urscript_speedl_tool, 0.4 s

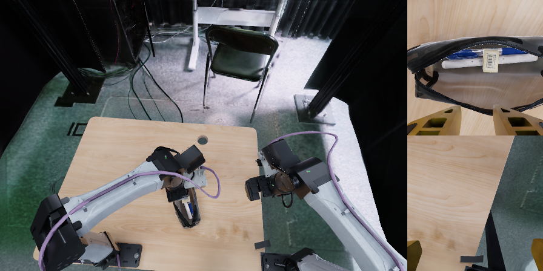R 215 661 183, -7 99 15, 98 4 22, 93. L -73 714 190, 3 100 3, 29 2 -96, 27. Camera 828, 2 87 50, 100 -2 0

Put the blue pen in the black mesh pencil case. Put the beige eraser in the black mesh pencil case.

speedl(in_tool([0.000, 0.000, 0.000, 0.00, 0.00, 0.01]), a=5) # right
rq_move(0) # right
speedl(in_tool([-0.243, -0.126, -0.065, 0.20, 0.13, 0.00]), a=5) # left
rq_move(174) # left
